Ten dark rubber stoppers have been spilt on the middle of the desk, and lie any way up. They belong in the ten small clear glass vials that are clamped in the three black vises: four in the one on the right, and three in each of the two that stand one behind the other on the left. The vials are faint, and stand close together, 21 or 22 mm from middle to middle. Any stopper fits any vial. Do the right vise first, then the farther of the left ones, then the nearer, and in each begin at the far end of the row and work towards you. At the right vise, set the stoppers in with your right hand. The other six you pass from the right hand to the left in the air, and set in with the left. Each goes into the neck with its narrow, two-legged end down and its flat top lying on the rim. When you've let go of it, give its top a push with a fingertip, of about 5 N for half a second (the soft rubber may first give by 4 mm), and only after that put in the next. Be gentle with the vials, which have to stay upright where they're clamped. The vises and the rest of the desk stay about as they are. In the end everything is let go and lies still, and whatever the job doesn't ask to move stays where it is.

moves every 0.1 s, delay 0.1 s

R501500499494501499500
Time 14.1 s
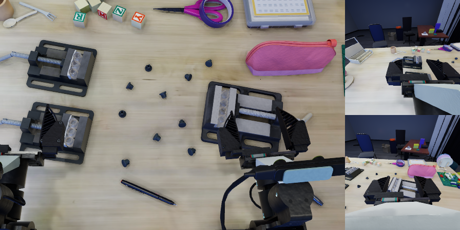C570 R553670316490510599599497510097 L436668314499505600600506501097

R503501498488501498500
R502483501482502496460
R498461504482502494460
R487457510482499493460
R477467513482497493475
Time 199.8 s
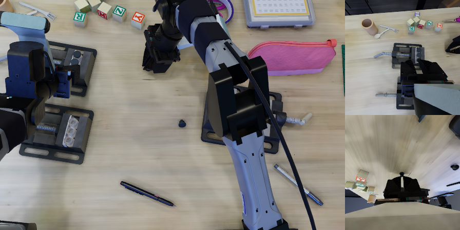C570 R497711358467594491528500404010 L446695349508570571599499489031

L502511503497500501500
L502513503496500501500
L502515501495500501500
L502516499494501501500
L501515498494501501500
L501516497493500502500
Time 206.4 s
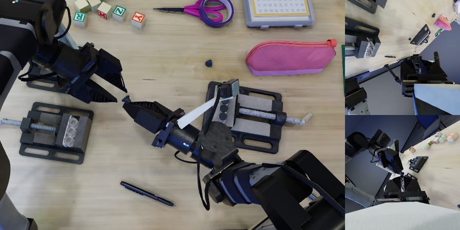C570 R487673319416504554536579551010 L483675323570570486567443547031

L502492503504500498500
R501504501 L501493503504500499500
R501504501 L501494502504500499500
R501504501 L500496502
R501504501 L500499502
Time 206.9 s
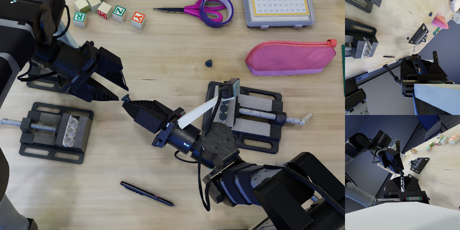C570 R486672319416502554535578552010 L484673324572569488565440546031

R501504501
R501504500 L500502500
R501504500 L500502500
R500504500 L499502500
R500504500
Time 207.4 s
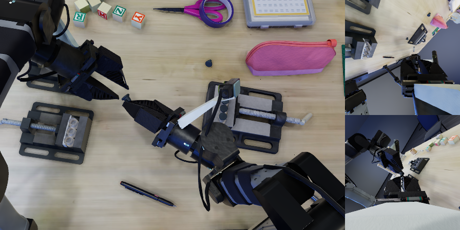C570 R487672319416502554535578551010 L484673324572568489565439545031

R500504499
R500504499
R500504499
R500504500
R500503500
R500503500
R500502500
hold
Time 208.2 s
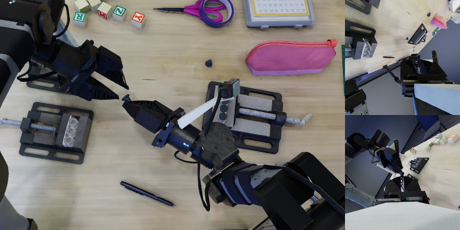C570 R487673319416503554536579551010 L484673324572568489565439545031

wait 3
L502502497499501501500
L504502494
L504502494499502501500
L505502493
L506501493499502501500
L505501493
L505501493499502501500
L504501493
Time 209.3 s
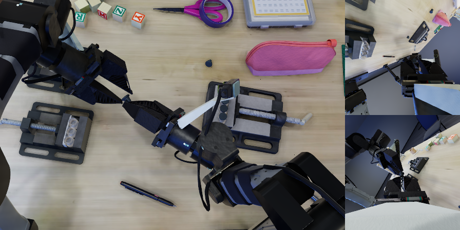C570 R487673319416503554536579551010 L486674322572568486566440544031

L503500495
L502499496
L501498498
L500498499
L500498499
L500498499
L500498499
L500498499
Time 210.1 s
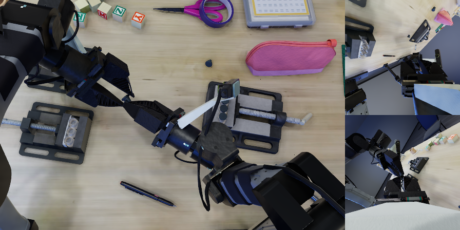C570 R487673319416503554536579551010 L487674320571568484567441545031

L500498499
L500498500
hold
hold
hold
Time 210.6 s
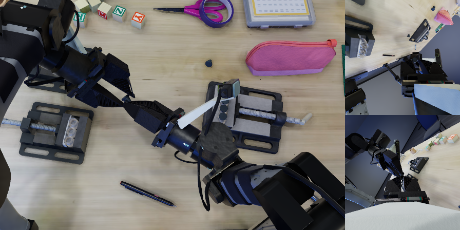C570 R487673319416503554536579551010 L487674320571568484567440544031

hold
L499500501501501500479
L499500501500501500479
L500500501500501500488
L500500500500501500495
L499500500500501500495
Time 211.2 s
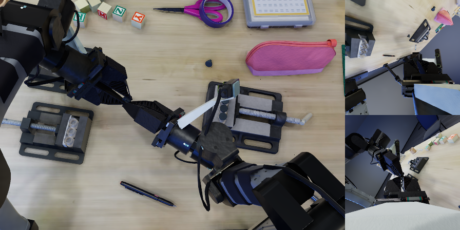C570 R487673319416503554536579551010 L487674320571569485567440544015

L500500500500501500495
L500500501500501500505
L500500501
L500500500
L500499500
R500500500501500500524 L500500501
R500500500500500500524 L500500500
R500501500500500500517
L499503499
L499503499
L499503499
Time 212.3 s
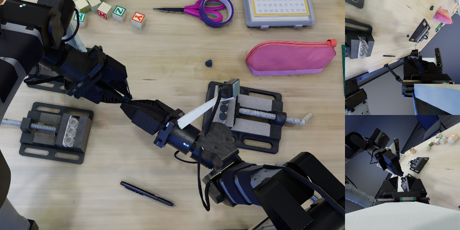C570 R487673319416503554536579551032 L487673320571569485568440542015

R510512499496500497500 L495504505502499502500
R520523498492499494500 L489504512505499505500
R520526496491499493500 L489503513506500505500
R526525502488502490500 L485501516512500507500
R529525506486505488500 L483498517517500509500
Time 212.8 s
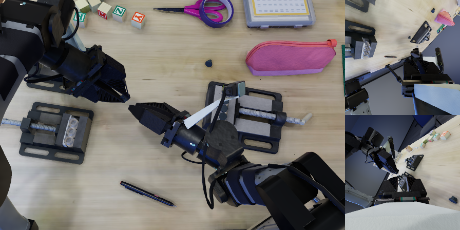C570 R491678320417511555540580544032 L486674322568572486570441541015

R522516505490503490500 L486498513515500507500
R521513508490504489500 L484494514519501508500
R520510512489505487500 L482491515523501509500
R525502519489507485500 L478491514526501510500
R528499522489509483500 L476493513527501511500
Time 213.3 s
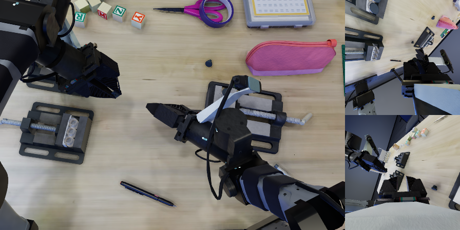C570 R501684324425529559553580528032 L481675324560580494577445532015

R530508521486509481500 L475495512528501512500
R532516519483510480500 L475496513528501512500
R534519518481510480500 L475496512529500513500
R534518518481510480500 L475495513529500513500
R534521518480509479500 L476495513530500513500
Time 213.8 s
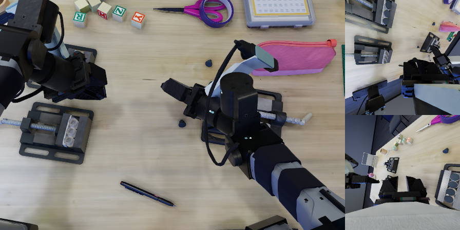C570 R511682336441552561571570509032 L472675322546588515586452516015

R534523516479509479500 L477495514530501512500
R534523515478508479500 L478496514531501512500
R535522514478507480500 L479495514531501512500
R535521512477507480500 L480494515532500513500
R535521510476506480500 L482493516532500513500
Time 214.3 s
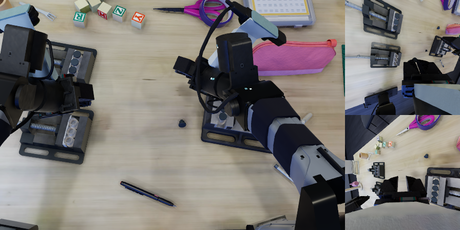C570 R519687346459574553583554489032 L464678320535588533592461505015

R535521508475506481500 L483493516533500513500
R535521506474505481500 L483493517533500512500
R536522502473505481500 L484492519533499512500
R535522499472504481500 L486491520534499512500
R534522500472503483500 L489491520534499511500
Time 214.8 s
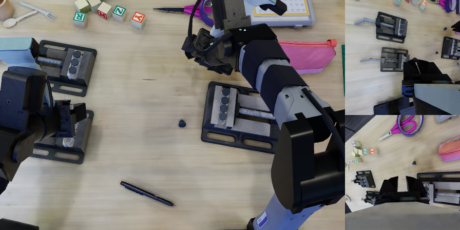C570 R527693357479591535590532472032 L459683316523582553597477494015

R533522500472503484500 L490491519534499510500
R528517492478502488500 L492485521528498507500
R524516489482501490500 L495483521525498505500
R520513487484501492500 L497482520522498503500
R517511497488500493500 L498487515520498502500
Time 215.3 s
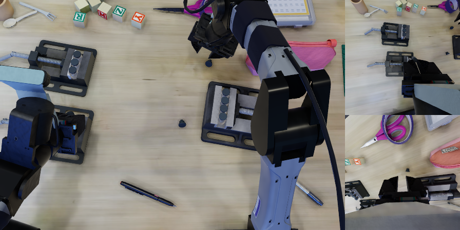C570 R533700365492598516592513463032 L456688316515572568599492487015

R516512498489500494500 L498488514518498501500
R516511494489500494500 L499486514517498500500
R515508490490500495500 L499483515516498499500
R514508488491500495500 L499483514515498499500
R514510486491500496500 L500484514514498498500
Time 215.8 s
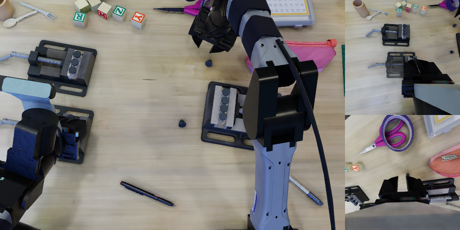C570 R535702369495599514592510463032 L456691315513569571599496486015

R513511489491500496500 L500487512513498499500
R513513490491500496500 L500489511512498499500
R513513490491500496500 L500489511512498499500
R513509487492500496500 L499486512512498498500
R512506487493500496500 L499484513513498498500
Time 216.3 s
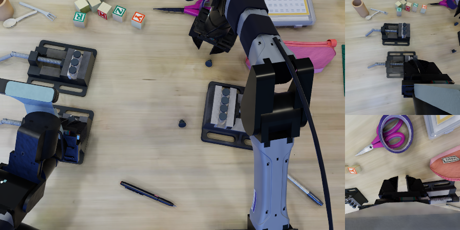C570 R535706370495599511592509462032 L456693315513570571599498485015

R512504487493500496500 L500482514513498497500
R512504486493500496500 L500482513513498497500
R511503486493500497500 L500482514512497497500
R511504486493500497500 L500482513512497497500
R510503488494500497500 L500483513511498497500
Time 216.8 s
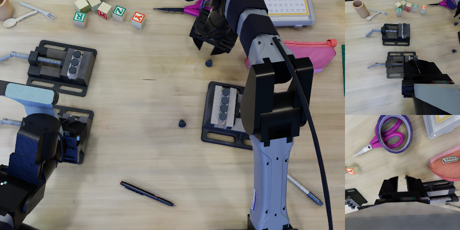C570 R536706369497599510592507462032 L455693315512568573599498485015

R507503490495500498500 L501485511509498497500
R504502493496500498500 L502487510507499498500
R501501496 L502490507505499498500
L501494505503500499500
L501498502
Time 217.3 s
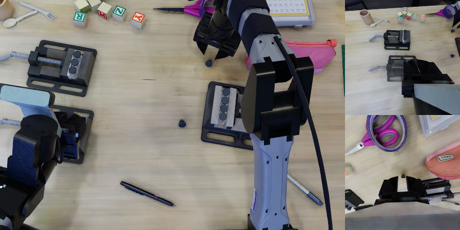C570 R539707367499600505592503462032 L455689318512562578599498486015

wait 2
L500502499
L500502499
L500502499
L501502498
L501502498
L500502499
L500502499
L500502499
L501502498
L501502499
L501502499
L500506498498500501500
L500511497496500501500
L499514496495500502500
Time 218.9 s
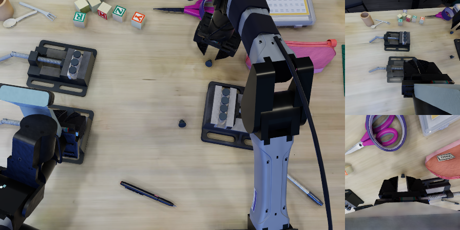C570 R539706367499600505592502462032 L455689318512561578599498486015

L499515497494500502500
L499513497495500502500
L499512497495500502500
L499511498495500501500
L499511498495500502500
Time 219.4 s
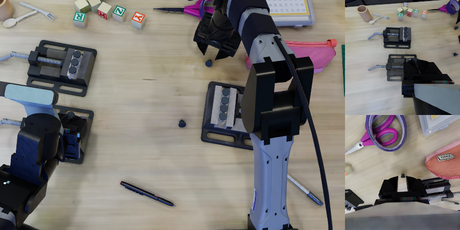C570 R539706367499600505592502462032 L455693317511566575599499486015

L500510498495500501500
L501506498497500501500
L501504499
L501502500
L500502500
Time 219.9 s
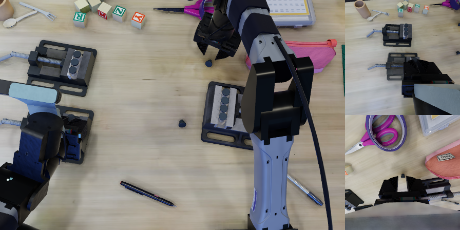C570 R539706367499600505592502462032 L455695317510568573599500486015

hold
hold
hold
hold
hold
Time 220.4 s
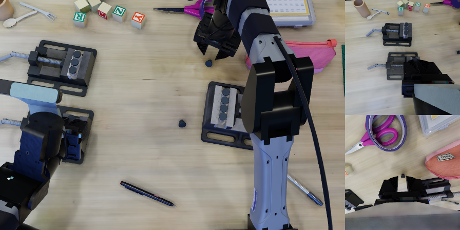C570 R539706367499600505592502462032 L455696317510569572599500486015

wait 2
L500500500
L499502500499500500500
L499504499498500501500
L499506499497500501500
L499505499
L499504499
L499502500
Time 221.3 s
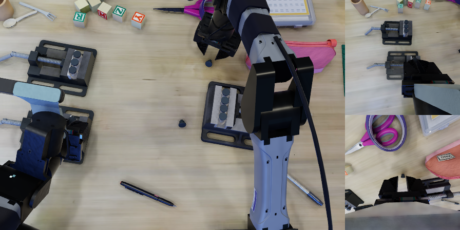C570 R539706367499600505592502462032 L455698316510570570599500486015

L499502500
L499502500
hold
hold
R500505499 L500501499499500500517
R501510497498500500500 L500501499499500500517
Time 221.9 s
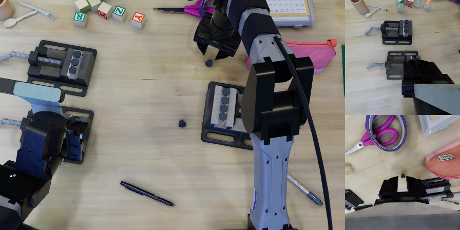C570 R539706367499600505592502462032 L455698316509571570599501486021

R501512496497500500500 L501496500501500499511
R501515494496500500500 L501492501502500499500
R501514494496500500500 L501490502503500498500
R501512494496500500500 L501487502505500498500
R501510495497500500500 L502486502505500498500
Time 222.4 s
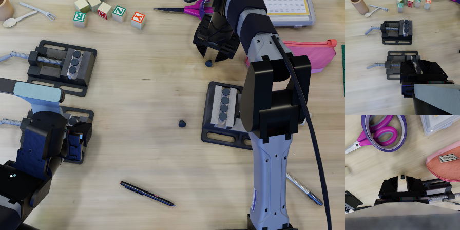C570 R539710367500600503592501462032 L455698317510570571599500486031

R501510495497500500500 L501490502503500498500
R501511496 L500495501
R501509496 L500497500
R501508496 L501497500
R501508495 L501497500
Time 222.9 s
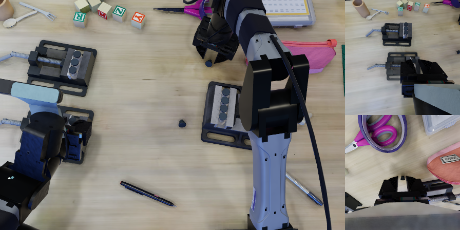C570 R539711367500600502592501462032 L455696317510569572599500486031

R501508494497500500500 L501496500
R501508494497500500500 L501496500
R501508494497500500500 L501497500
R501506495 L501497500
R501504496 L501497500
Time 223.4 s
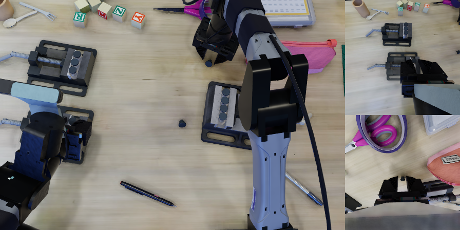C570 R539712366500600501592500462032 L455696317510569572599500486031

R500503497 L501497500
R500502498
hold
hold
hold
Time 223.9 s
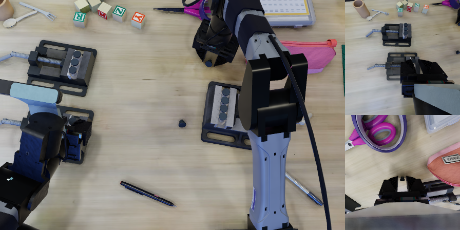C570 R539713366500600500592500462032 L455696317511568572599499486031

hold
R500500500500500500468 L506498500500502500500
R500500500500500500468 L512498499500504500500
R500499500500500500488 L516498498500506501500
R500500500500500500491 L518499498499507501500
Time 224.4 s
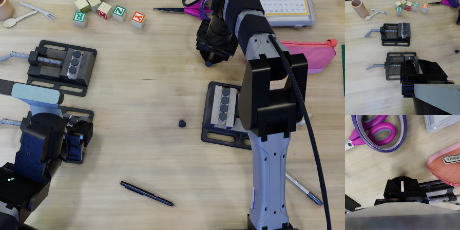C570 R539713366500600500592500462010 L458696316513569572598499483031

R500499500500500500491 L511503500498504502500
R500500500500500500491 L504507502496501503500
L500507502497500502500
L499505503497500502500
L499505503498499502500
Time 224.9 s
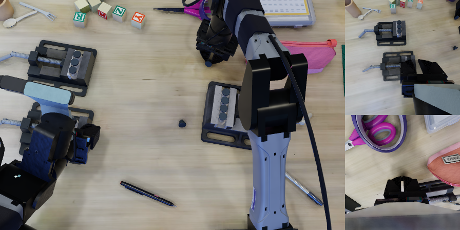C570 R539713366500600500592500462010 L460698315515571569598500479031

L499507501496500502500
L498509498495500503500
L497511495495500503500
L497513494494500503500
L497513494494500503500
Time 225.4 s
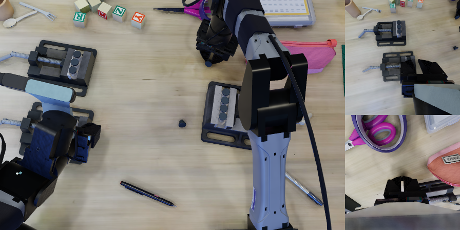C570 R539713366500600500592500462010 L460698316514572568598500479031

L496513494494500503500
L497512494494500503500
L497512494495500503500
L497512494495500503500
L496512494495500503500
L496512494495500503500
L496512494495500503500
R492488494498502505491 L495515490493500504500
R484476488496504509491 L494518487491500504500
R484476488496504509491 L494518487491500504500
R479466489497506511491 L493518487492500504500
R473457489499507513491 L494518487492500504500
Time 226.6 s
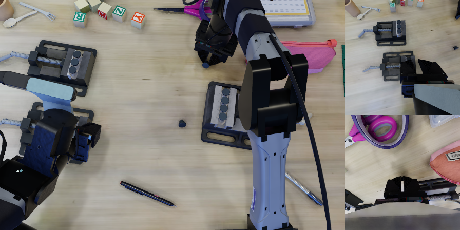C570 R536711363494600496591504460010 L460698316514573567598500479031

R468449489500508515491 L494518487492500504500
R473452490501506512491 L494518487492500504500
R464440489501508515491 L497505496499500501500
R451430486502509519491 L501491506507500498500
R456436488502507516491 L501492506506500498500
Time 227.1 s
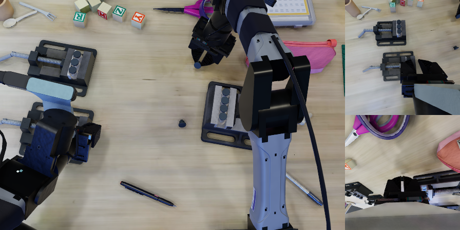C570 R528705360479598493586515451010 L460698316514573567598500479031

R455439485501506516491 L502485507509500497500
R456444484500506516491 L503478508512500495500
R454446482498506517491 L503472510515500494500
R463451484500505513491 L503477509513500495500
R460450484500504514491 L502477508513500495500
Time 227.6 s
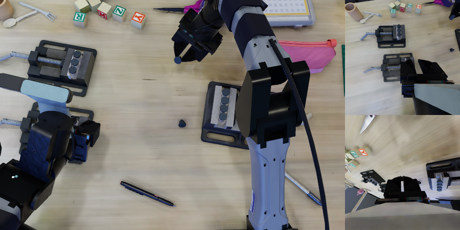C570 R514695357464593492579526445010 L461693316516567572598499479031

R457449483500505515491 L502475507513500495500
R453449482499505516491 L501472506515500494500
R450453476498504515491 L508468511516502494500
R449458472497503514491 L514468514516504496500
R452462471497502513491 L519467517516506496500
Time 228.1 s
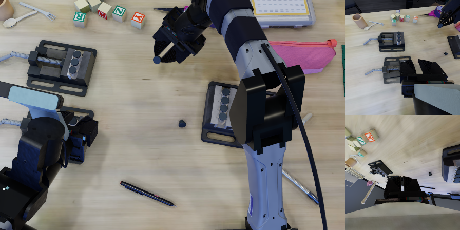C570 R500688350453588488573531440010 L461687317519559578598497479031

R460466474499502511491 L522464518520510498500
R468469476500502509491 L524460519525513499500
R478470484501502508491 L527457518528516499500
R484470492503501507491 L528459515529518500500
R488471497504501506491 L528459513530519501500
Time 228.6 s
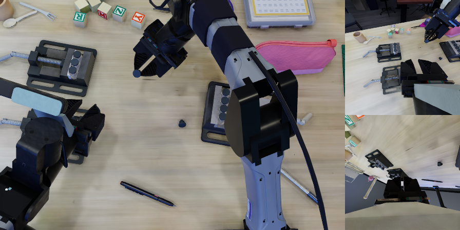C570 R492687342449584483571530437010 L468679321529545584594501466031

R490471497504501506491 L528456513532519501500
R490471496504500505491 L528454512533518500500
R490472496504500505491 L527452512534518500500
R492474496505500505491 L527451511535518499500
R493479497504500504491 L526450510536518499500
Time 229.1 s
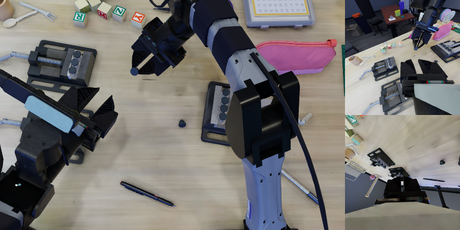C570 R490684342447583485570533436010 L476674325545528585586513450031

R497490498 L525455509536517500500
R499501500 L524458508536517500500
R500508501 L519468507531514500500
R501508501 L514473506526511500500
R501508501 L511473504523508499500
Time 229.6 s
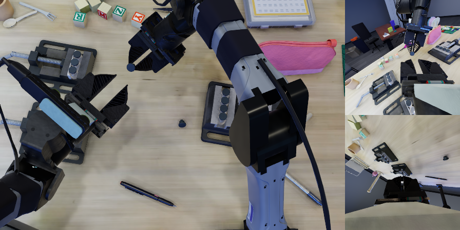C570 R489678341444582488568538438010 L485674332561513579574527439031

R501508500 L508474504520506499500
R501508500 L506475504517504499500
R501507500 L503475505516503499500
R500505501 L503476506514502498500
R500505501 L502479507513502499500
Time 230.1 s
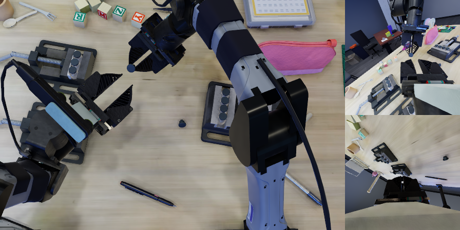C570 R489679341444582488568537437010 L486676333564509576570532436031

R500505501 L503480507512501499500
R500504501 L502480507512501499500
R500502501 L502479506512501498500
L501477505512501498500
L501475504512501498500
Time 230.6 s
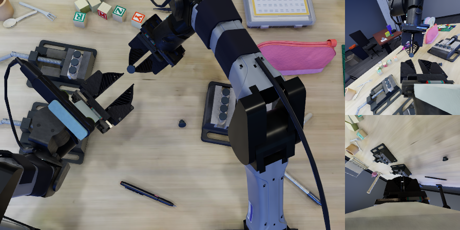C570 R489680341445582487569536437010 L487678334565510575570532436031

L501474504512500498500
L501475503512500498500
L501475503512500498500
L501478503511500498500
L500483502508500499500
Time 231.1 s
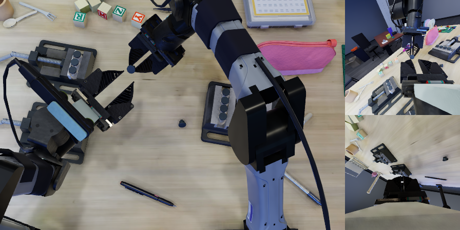C570 R489680341445582487569536437010 L487674335565505576570535438031

L500489501505500499500
L499494500
L499496500
hold
hold
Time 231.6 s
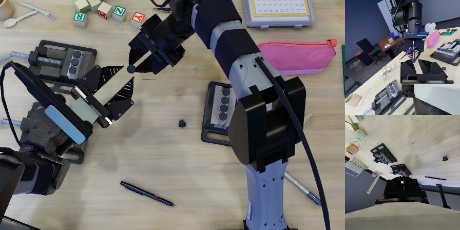C570 R489680341445582487569536437010 L487672335565500576570538439031

hold
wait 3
L502504502
L503506505498500501500
L503507505
L504509506
